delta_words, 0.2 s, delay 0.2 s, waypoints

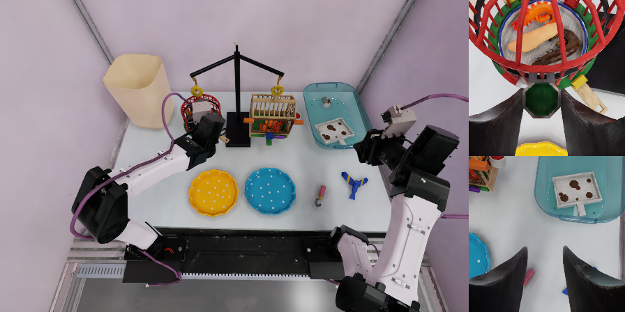R 361 564 372, -13 42 90, 99 -1 14, 35. L -128 668 503, -16 45 88, 98 1 17, 36. Camera 849, -2 86 51, 100 3 0

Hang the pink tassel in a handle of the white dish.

R right 1 down 35 near 9 tipnear 11 cw 8 tipleft 2 open 1 L up 1 near 5 cw 1 open 13
